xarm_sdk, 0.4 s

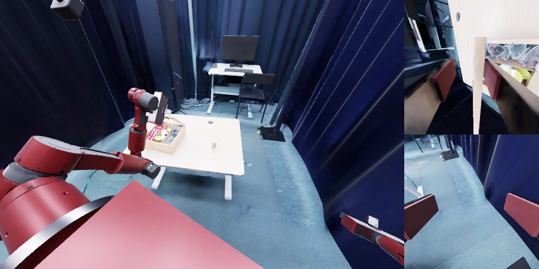R 630 -437 -14, 74 -2 -67, -3 -100 0, 92. L 590 575 249, 69 17 -71, -69 -17 -71, 38. Base. Head 31 39. Camera 83 30 674, 67 40 -63, 51 -86 0
right.set_servo_cartesian([630.3, -437.3, -14.3, -179.8, -47.7, -1.6])
right.set_gripper_position(847)
left.set_servo_cartesian([590.5, 575.3, 249.5, -135.1, 0.0, -76.2])
left.set_gripper_position(351)
base.move(0.0, 0.0, 0.0)
head.move(31.3, 38.9)

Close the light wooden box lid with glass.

right.set_servo_cartesian([630.3, -437.2, -14.3, -179.7, -47.7, -1.7])
left.set_servo_cartesian([573.0, 572.1, 230.1, -133.8, 0.1, -76.2])
left.set_gripper_position(344)
head.move(31.2, 38.9)
